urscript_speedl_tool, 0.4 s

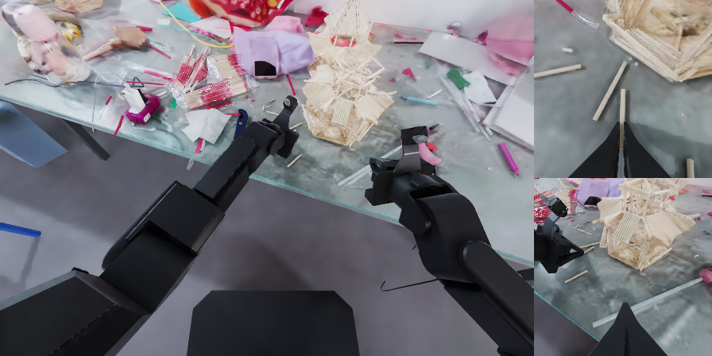R 216 399 267, -16 49 86, 98 0 18, 0. L 58 524 436, 41 69 59, 82 0 -57, 3. Base. Camera 538, 0 87 50, 100 0 0

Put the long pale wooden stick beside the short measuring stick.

speedl(in_tool([0.000, 0.000, 0.000, 0.00, 0.00, 0.00]), a=5) # right
rq_move(255) # right
speedl(in_tool([0.015, 0.009, -0.027, 0.01, -0.07, 0.00]), a=5) # left
rq_move(255) # left
set_base([0.000, 0.000, 0.000])
